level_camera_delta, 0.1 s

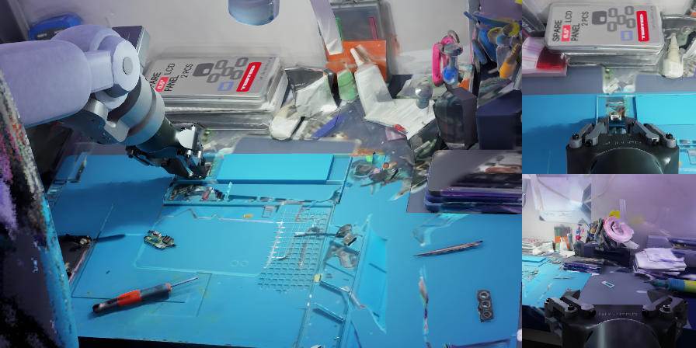R 153 738 516, 8 27 96, 100 -1 -8, 102. L -290 840 961, 11 91 41, 97 0 -26, 24. Camera 852, -16 66 73, 97 23 0

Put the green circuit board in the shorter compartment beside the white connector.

L500489497500500500506
